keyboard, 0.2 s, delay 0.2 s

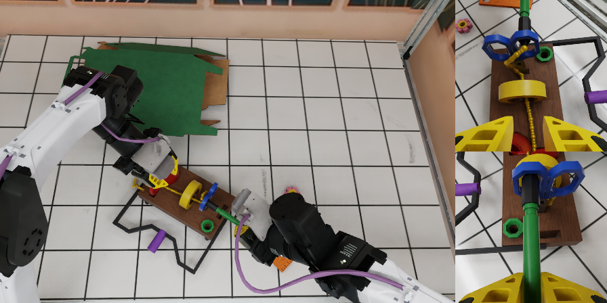R 65 738 201, -60 69 40, 55 -1 84, 11. L -85 716 294, 62 70 -35, -56 9 -82, 23. Camera 859, 4 90 44, 100 -5 0

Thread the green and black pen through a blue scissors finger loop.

R> d2 s1 x11 L> x1
